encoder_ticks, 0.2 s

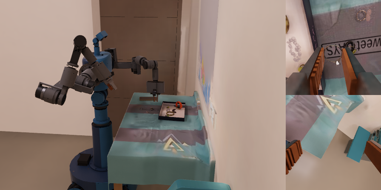R joints 74 -2 -113 106 126 -9, 217 -487 382, 57 0 -82, 48 -81 33, 68. L joints -5 103 -48 -93 91 39, 427 83 98, 3 -1 -100, -98 17 -4, 18. Camera 517 -1776 818, -10 93 -34, 99 10 0
2886,2022,757,3258,3480,1942,68,1990,3218,1507,986,3082,2496,18

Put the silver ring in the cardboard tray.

2886,2022,757,3258,3480,1942,68,1953,3181,1524,962,3097,2548,15
